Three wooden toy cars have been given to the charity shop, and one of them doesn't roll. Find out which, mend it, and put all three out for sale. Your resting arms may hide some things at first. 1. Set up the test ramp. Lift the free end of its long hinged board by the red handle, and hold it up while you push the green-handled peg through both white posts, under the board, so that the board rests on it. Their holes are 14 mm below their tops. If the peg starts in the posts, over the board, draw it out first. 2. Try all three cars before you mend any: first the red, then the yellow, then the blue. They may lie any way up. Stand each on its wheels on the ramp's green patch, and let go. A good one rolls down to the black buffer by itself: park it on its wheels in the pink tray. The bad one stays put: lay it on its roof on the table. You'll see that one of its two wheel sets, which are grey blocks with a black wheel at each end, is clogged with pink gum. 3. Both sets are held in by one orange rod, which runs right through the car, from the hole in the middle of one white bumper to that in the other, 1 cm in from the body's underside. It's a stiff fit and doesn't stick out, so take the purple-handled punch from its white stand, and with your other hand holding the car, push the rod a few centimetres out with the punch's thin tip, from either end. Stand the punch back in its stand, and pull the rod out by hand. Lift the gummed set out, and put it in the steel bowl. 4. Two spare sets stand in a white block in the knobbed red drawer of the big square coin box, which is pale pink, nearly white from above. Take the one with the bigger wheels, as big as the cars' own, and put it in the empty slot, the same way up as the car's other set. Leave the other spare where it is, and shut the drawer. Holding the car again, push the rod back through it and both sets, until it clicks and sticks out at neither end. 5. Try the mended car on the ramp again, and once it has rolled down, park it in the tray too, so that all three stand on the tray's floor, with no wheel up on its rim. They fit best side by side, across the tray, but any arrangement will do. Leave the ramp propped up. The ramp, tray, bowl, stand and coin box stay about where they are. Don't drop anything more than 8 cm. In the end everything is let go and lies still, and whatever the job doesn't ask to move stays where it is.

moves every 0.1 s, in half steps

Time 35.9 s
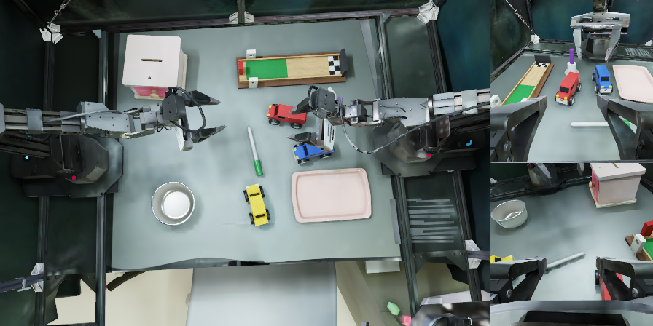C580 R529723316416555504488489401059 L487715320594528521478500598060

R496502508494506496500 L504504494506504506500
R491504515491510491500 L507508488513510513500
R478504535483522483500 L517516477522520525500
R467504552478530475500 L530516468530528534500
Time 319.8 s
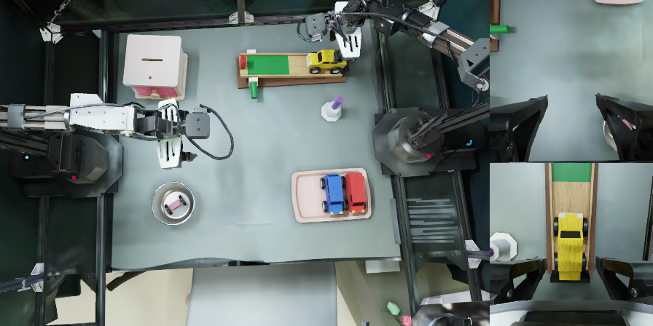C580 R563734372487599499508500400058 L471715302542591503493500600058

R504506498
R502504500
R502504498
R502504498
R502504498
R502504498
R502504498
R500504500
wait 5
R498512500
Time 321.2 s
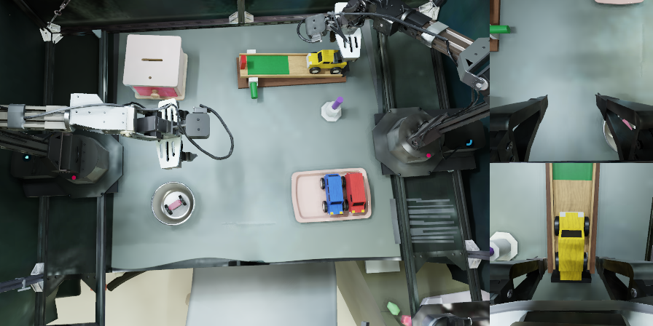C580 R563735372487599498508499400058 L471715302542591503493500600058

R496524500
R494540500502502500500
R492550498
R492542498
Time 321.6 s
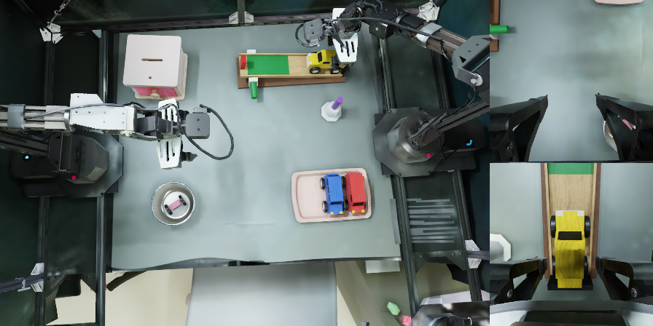C580 R563742372487599499507500400058 L471715302542591503493500600058

R492530498
R492516496
R494506496
R494502496
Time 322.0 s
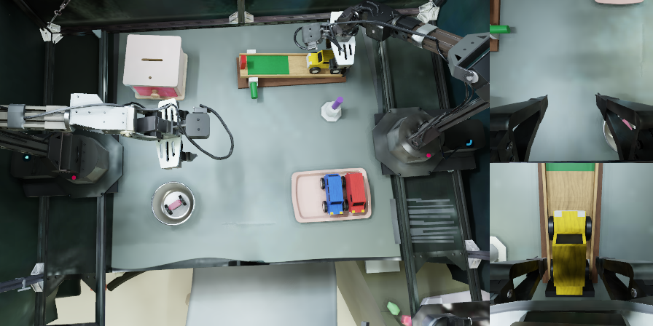C580 R562745372487599499507500400058 L471715302542591503493500600058

R496500496
R496500496
R496500496
R494500498
R494500498
R496500498
R496498498
R496498498
R496498498
R496498498
R496498498
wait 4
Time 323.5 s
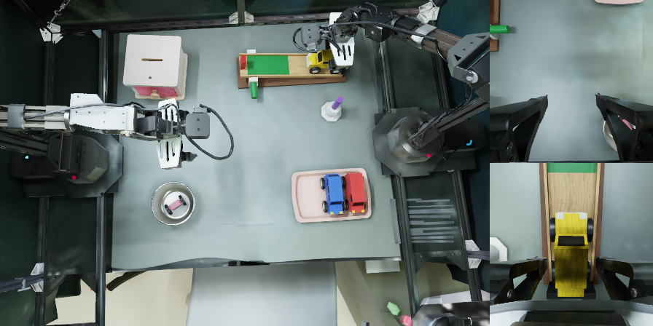C580 R562745372487599499508500400058 L471715302542591503493500600058

R500498500500500500460
R500500500500500500460
R500500500500500500460
R500498500500500500466
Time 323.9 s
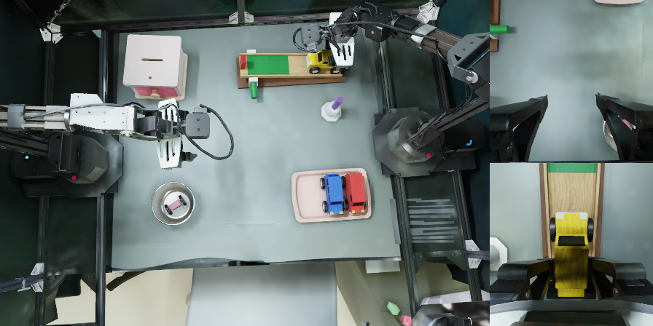C580 R562745372487599499508500400036 L471715302542591503493500600058

R500500500500500500465
R500498500500500500465
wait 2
R500484502
R502468502
R496432498502496500490
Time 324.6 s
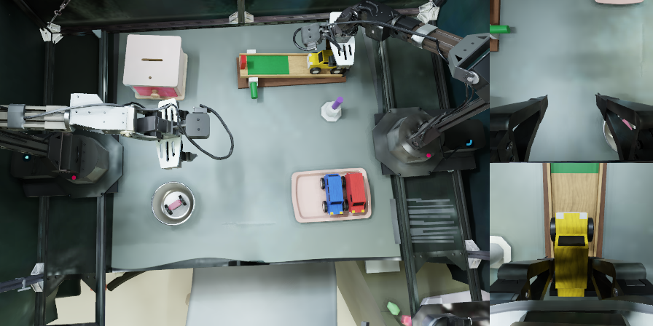C580 R562743371488599497508498400036 L471715302542591503493500600058

R490406493506492500490
R466418460508474501490
R445442426508460502490
R432464396508446502490
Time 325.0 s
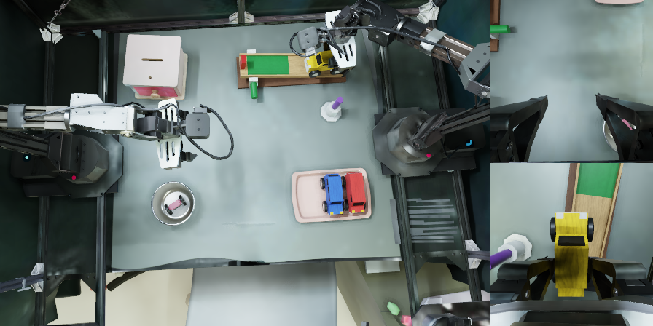C580 R557732362489599498524501403036 L471715302542591503493500600058

R433474386510442503490
R444482378508440502490
R450490375506438500490
R460494373506438498490
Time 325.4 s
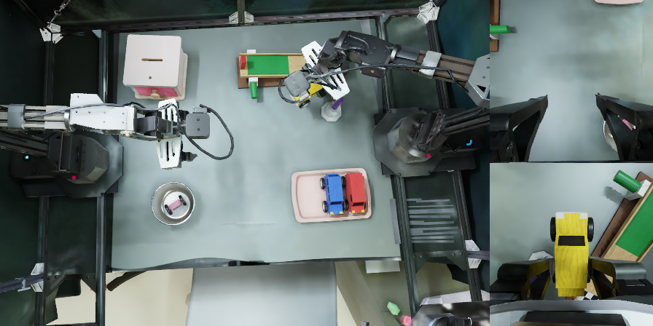C580 R546729340489599498557505418036 L471715302542591503493500600058

R466498370506440498490
R476502368506440498490
R482506369506438498490
R492508367504438496490
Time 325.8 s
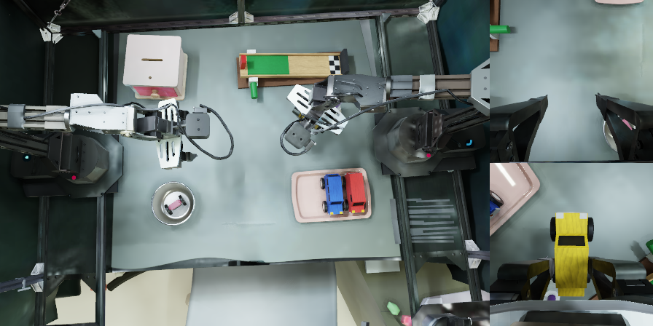C580 R542730316492600498583505445036 L471715302542591503493500600058

R498512368504440496490
R506518368506440494490
R512522369506440494490
R518524367506440492490
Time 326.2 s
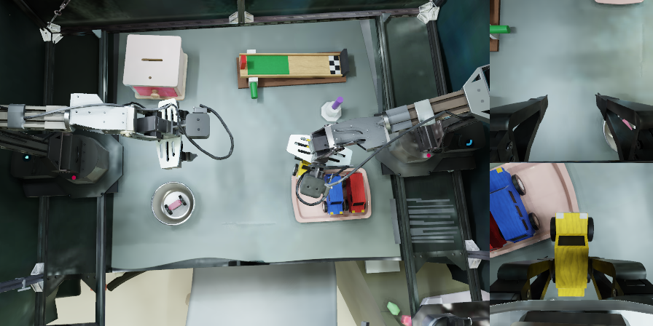C580 R544733292497600498598503479036 L471715302542591503493500600058

R520524369506442494490
R519530393504454494490
R515538417502464496490
R507536456500480498490
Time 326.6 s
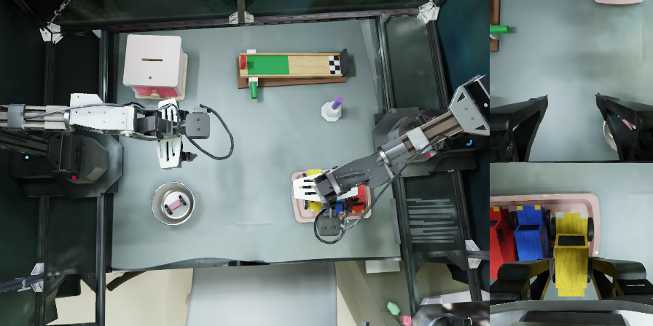C580 R548739274501600500600499505036 L471715302542591503493500600058

R499530482500492500490
R496520498
R498512502
R500504502
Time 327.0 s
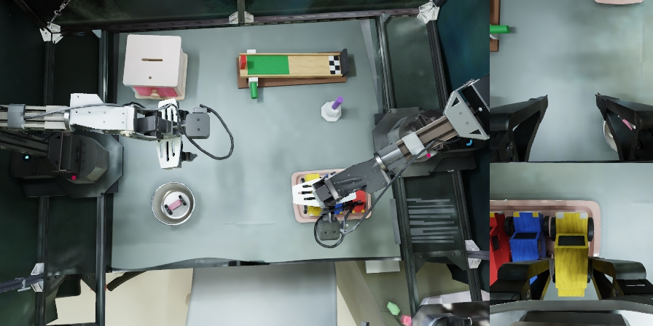C580 R548742273501600500600499507036 L471715302542591503493500600058

R500504504
R500504504
R500504504
R500504504
R500504504
R500502504
R500502504
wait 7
R500514502502498500490
R498526502504498500490
R500530500
R500530496
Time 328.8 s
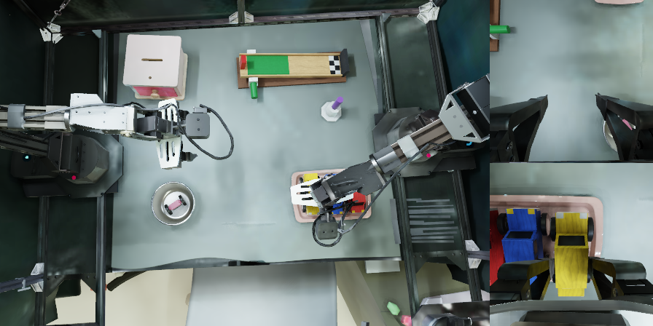C580 R548746274501600502600499508036 L471715302542591503493500600058

R502526496
R502522494
R502514494
R502504494
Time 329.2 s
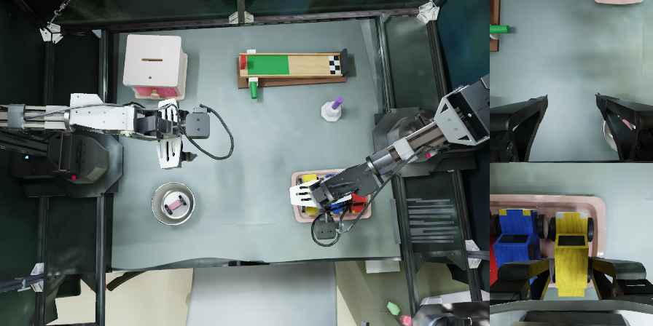C580 R548749273501600502600499509036 L471715302542591503493500600058

R502502494
R502502496
R502500496
R502500496
R502502496
R502502496
R502500496
R502500496
R504502496
R504502496
R504502496
R504502496
R502500496
R504502496
hold
R502502498
R502500498
hold
R502502498500500500514
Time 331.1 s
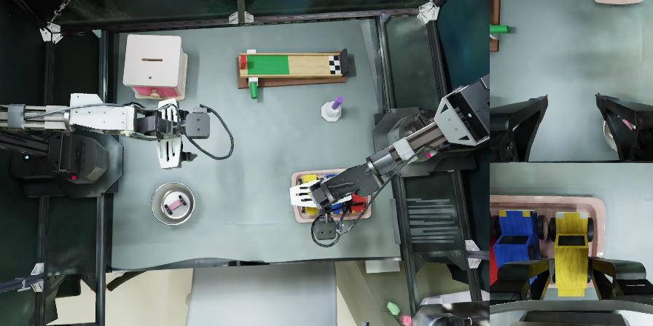C580 R548750273500600502600499508036 L471715302542591503493500600058

R502502498500500500510
R502502498500500500509
hold
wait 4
R502482498
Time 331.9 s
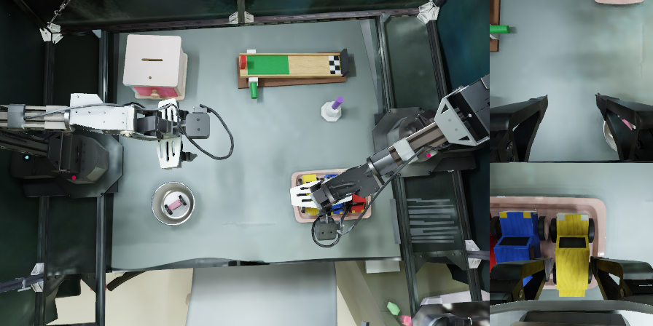C580 R548750273501600502600499508045 L471715302542591503493500600058

R502464498
R501430492498510504500
R499402486494518508500
R506406470487532515500
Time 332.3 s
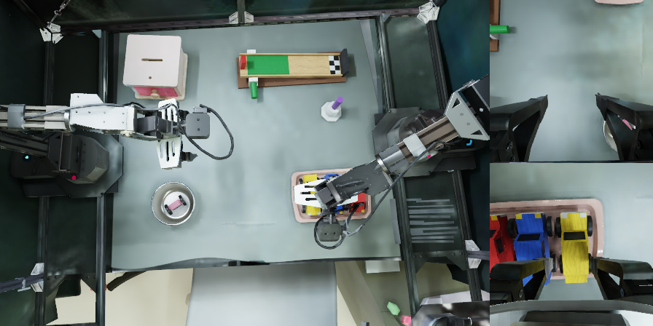C580 R550740272500600502600500500045 L471715302542591503493500600058

R516422461483546521500
R519432453477552523500
R525440453473550520500
R525444457471550518500
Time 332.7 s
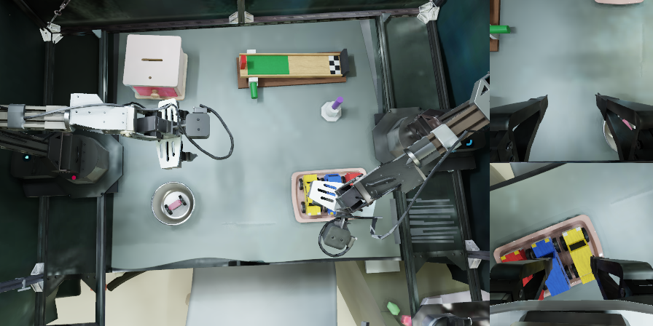C580 R553729265487599491594509467045 L471715302542591503493500600058

R525446457469550516500
R527446458467548512500
R525446457465546512500
R522452461467538508500
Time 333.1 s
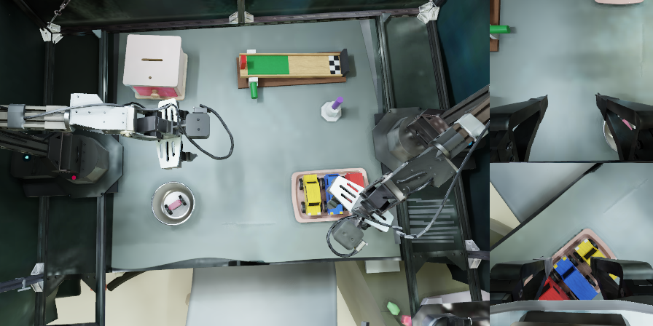C580 R558720258476594478578506438045 L471715302542591503493500600058

R518458467472530506500
R509470479480518505500
R505478484488510505500
R501486490494504504500
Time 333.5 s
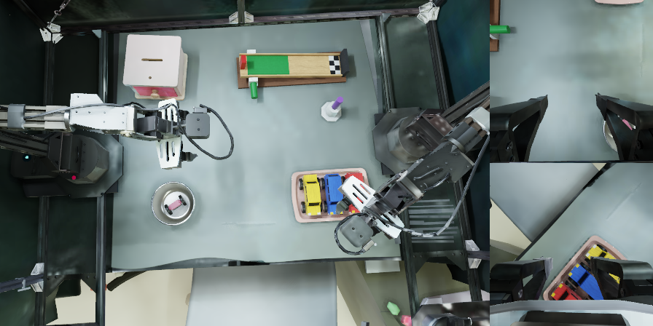C580 R561716254471591471570500429045 L471715302542591503493500600058

R498492494
R496494498
R496494498
R496494498
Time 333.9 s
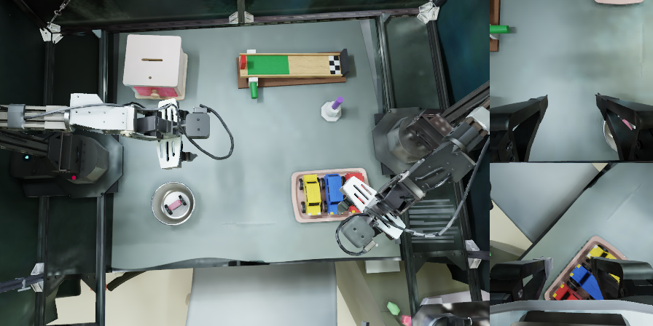C580 R561715254471591471570500429045 L471715302542591503493500600058

R496494498
R496494498
R496494498
R496494498
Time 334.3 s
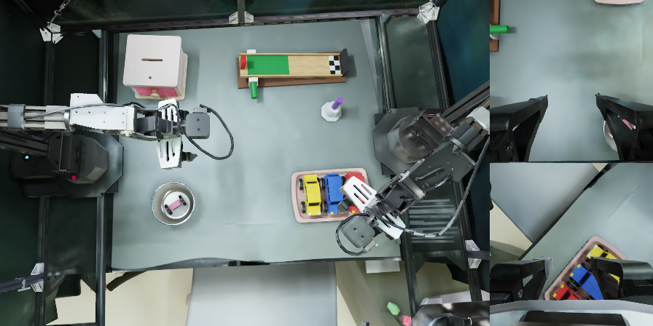C580 R561715254471591471570500429045 L471715302542591503493500600058

R496494498
R496494498
R496496498
hold
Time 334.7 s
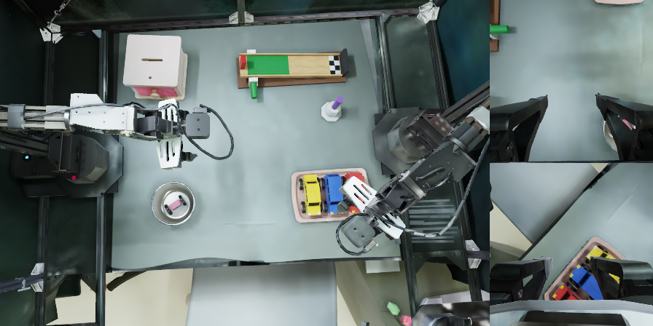C580 R561715254470591471570500429045 L471715302542591503493500600058

hold
hold
hold
hold
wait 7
done
